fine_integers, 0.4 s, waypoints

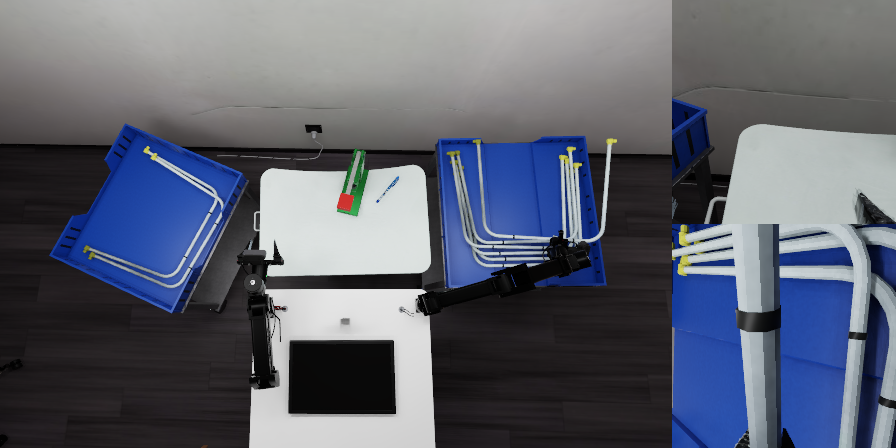R 240 -841 100, 66 -29 -69, -74 -7 -67, 13. L 244 295 224, 98 -7 -17, -6 -100 6, 88. Camera 6 3 1712, 20 1 -98, -3 -100 -2
24011,-84147,9986,-18243,19145,-10418,1254,24351,29521,22374,23420,-72,19685,8780

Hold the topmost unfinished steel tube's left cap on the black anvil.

24541,-83831,10340,-18040,18758,-10461,0,24351,29514,22381,23417,-77,19687,8780
